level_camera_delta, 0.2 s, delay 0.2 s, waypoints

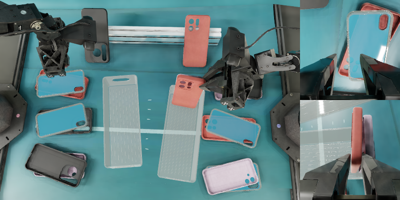R 126 632 229, -74 68 1, 16 17 97, 11. L -258 688 322, -1 100 -1, 11 -1 -99, 28. Camera 790, -2 96 28, 100 2 0

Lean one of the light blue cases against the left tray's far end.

R500508500499501498489 L501501499500501499501
